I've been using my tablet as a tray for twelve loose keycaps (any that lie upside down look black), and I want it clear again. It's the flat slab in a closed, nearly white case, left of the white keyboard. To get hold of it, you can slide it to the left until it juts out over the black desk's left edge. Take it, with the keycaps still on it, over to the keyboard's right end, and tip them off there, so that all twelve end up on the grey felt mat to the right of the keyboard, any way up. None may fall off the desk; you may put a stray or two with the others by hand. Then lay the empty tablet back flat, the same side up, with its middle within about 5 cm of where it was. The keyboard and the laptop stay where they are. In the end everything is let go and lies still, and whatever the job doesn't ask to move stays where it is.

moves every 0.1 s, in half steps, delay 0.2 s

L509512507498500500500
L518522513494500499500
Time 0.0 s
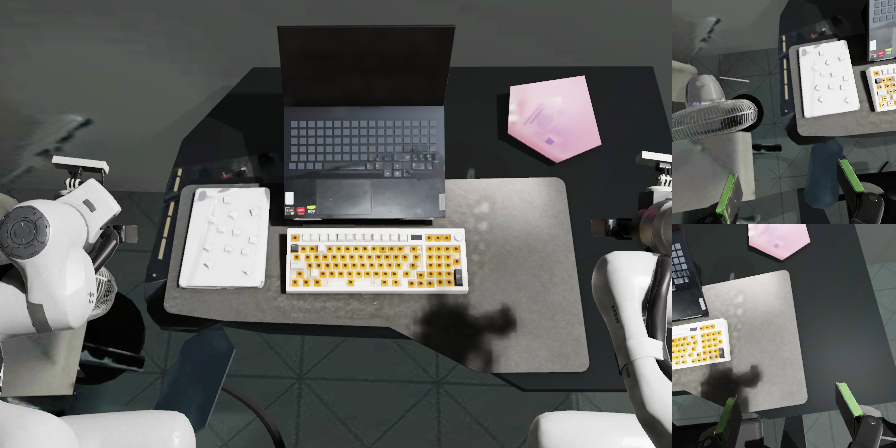C560 R622807423498587549600504497087e606765273 L401809423500588548600501499087e417766273

L540548532488502496480
L554564545487502494480
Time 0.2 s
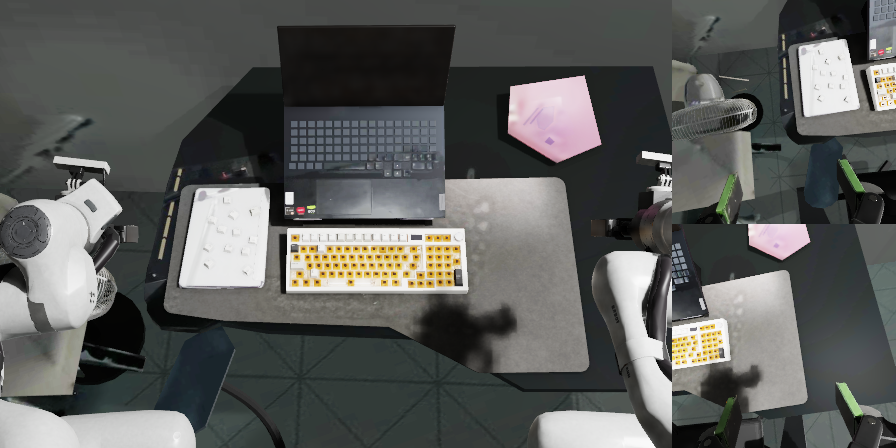C560 R622807423498587549600504497087e606765273 L402811423500588547600501499087e417765274

L570586559483502493462
L575592564481502493472
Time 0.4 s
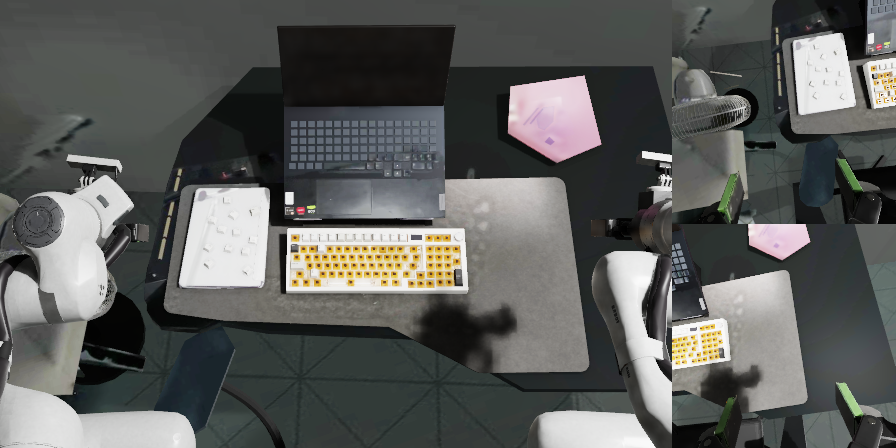C560 R622807423498587549600504497087e606765273 L406816426502590543600499498080e415760279

L578596569479502493462
L578594569479502493472
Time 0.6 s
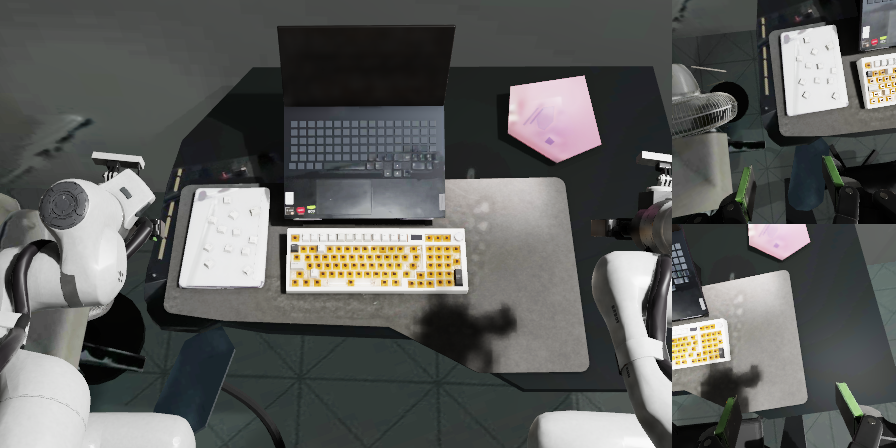C560 R622807423498587549600504497087e606765273 L414826432504593536600496497060e414751290

L579594567479502493462
L579594567479500493471
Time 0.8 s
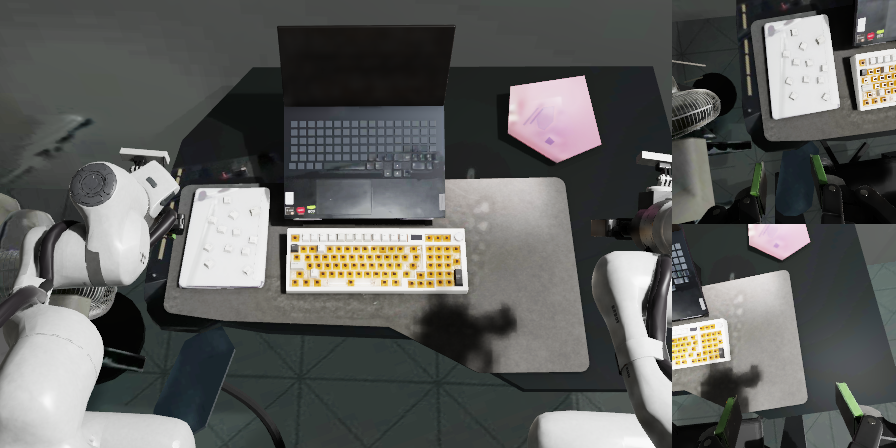C560 R622807423498587549600504497087e606765273 L422837438507596528600493497040e413743305

L579594567481500493476
L581596567483502493485
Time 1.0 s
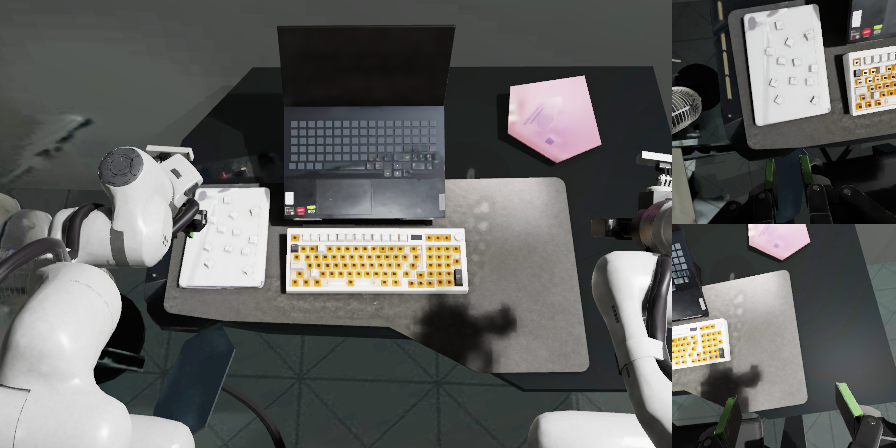C560 R622807423498587549600504497087e606765273 L430847445510597520600491497020e414739322

L579596567485502494495
L576596568487502494500
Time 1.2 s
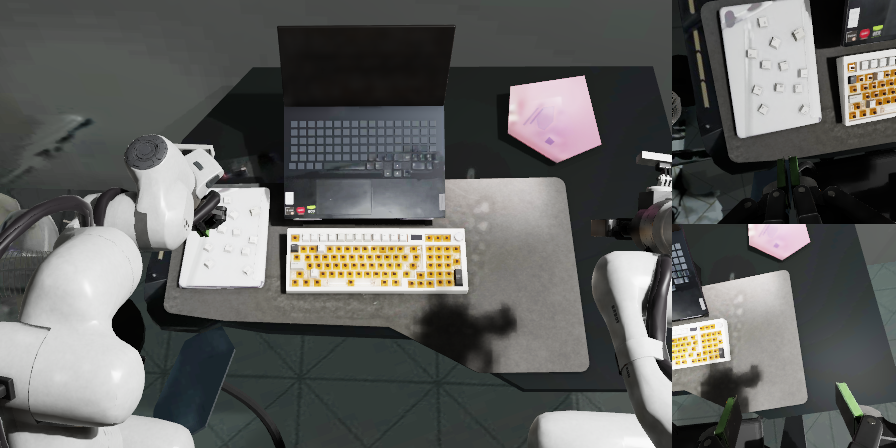C560 R622807423498587549600504497087e606765273 L439858451512598513599488497003e416738339

L575592562489500494500
L574588556488500496500
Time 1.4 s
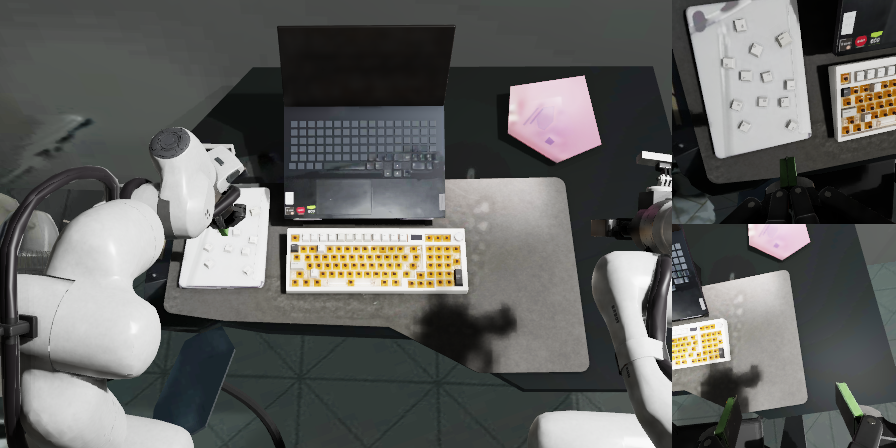C560 R622807423498587549600504497087e606765273 L447869458514599507599486497001e419741355

L564582542492500497500
L556576533494500497500
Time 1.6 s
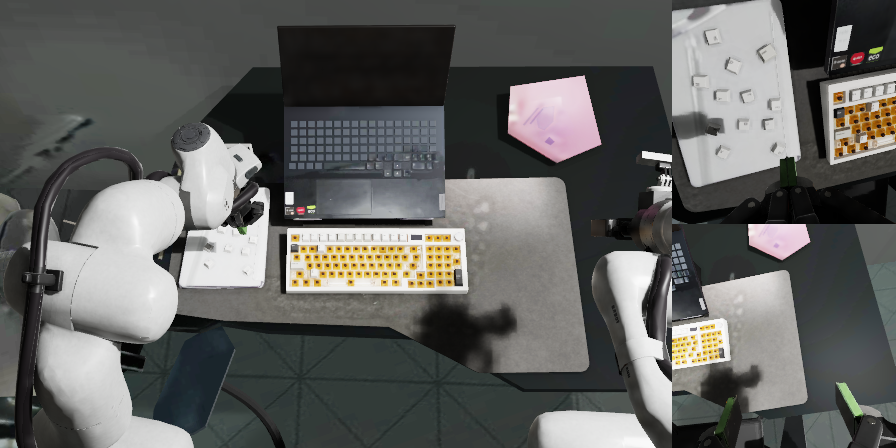C560 R622807423498587549600504497087e606765273 L455879464516599503599484498001e422746368

L540560514
L534548505
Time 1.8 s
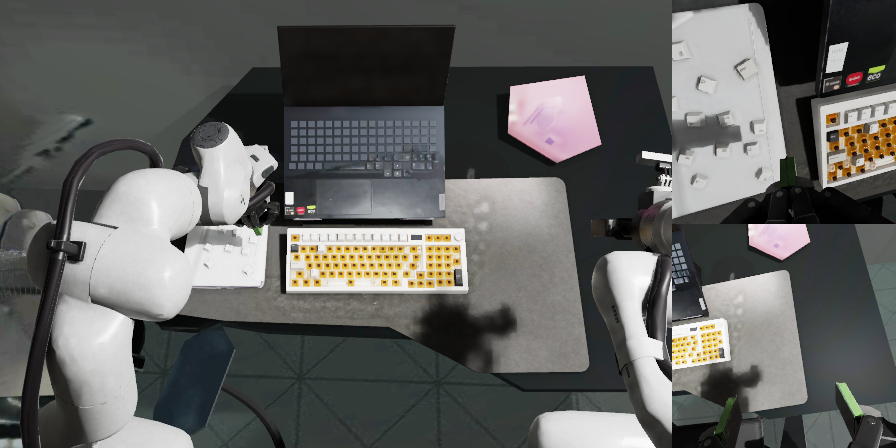C560 R622807423498587549600504497087e606765273 L461887467517599500599483498001e425751377

L522530501
L514522502
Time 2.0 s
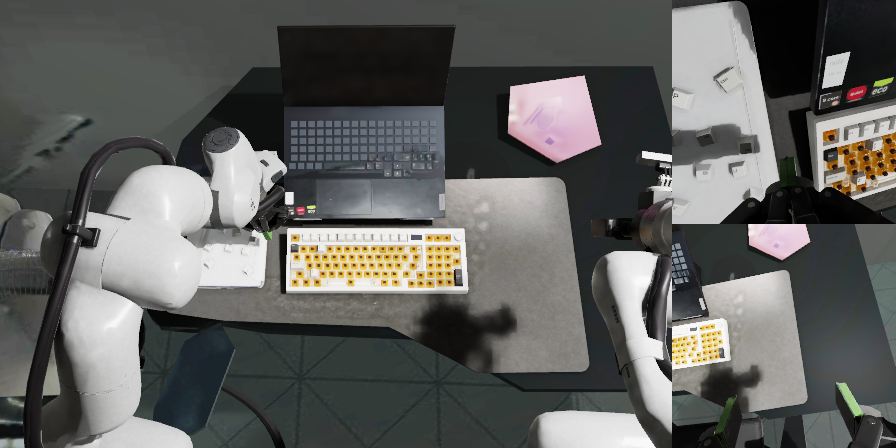C560 R622807423498587549600504497087e606765273 L465894468517598499598483498001e427755382

L505508505
L504500503
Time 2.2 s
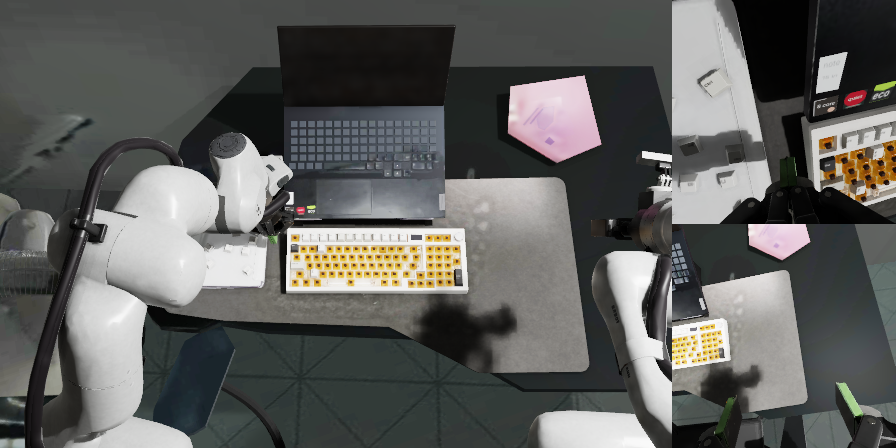C560 R622807423498587549600504497087e606765273 L467897468517598499598483498001e428756384

hold
hold
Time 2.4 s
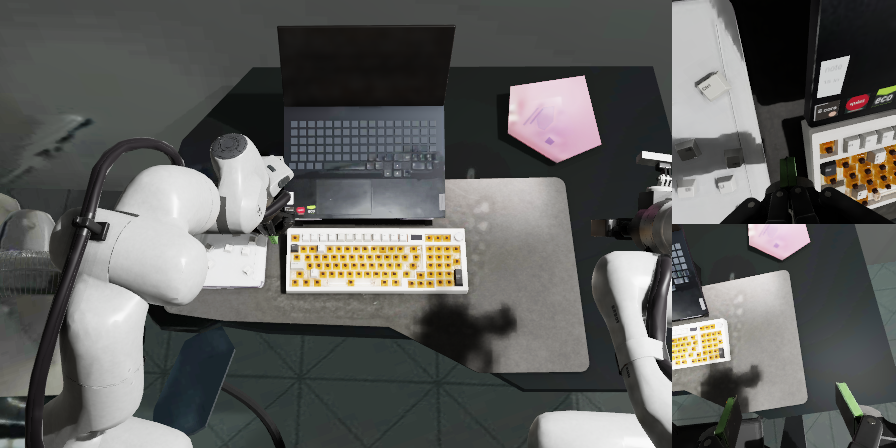C560 R622807423498587549600504497087e606765273 L468897469517598499598483498001e429757385

hold
L502504500
L502508500
L500514500
L500518502
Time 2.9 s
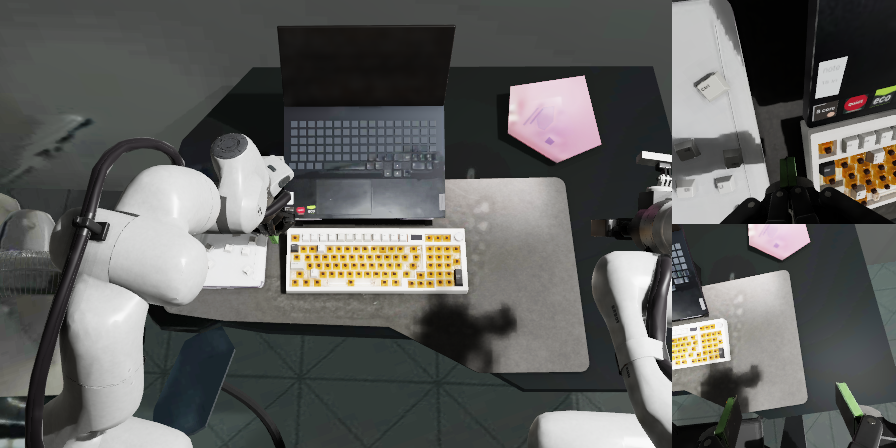C560 R622807423498587549600504497087e606765273 L468898469517598499598483498001e429757385

L502514502
L502512502
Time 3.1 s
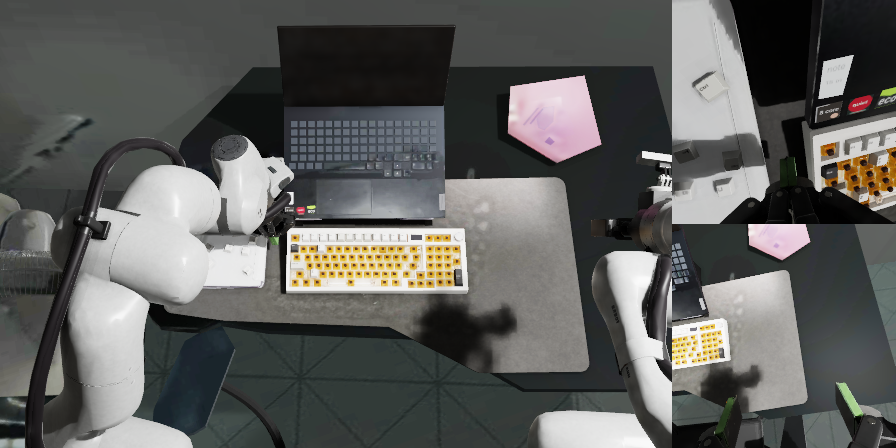C560 R622807423498587549600504497087e606765273 L468899468517598499598483499001e429758386

L502512502
L500514502
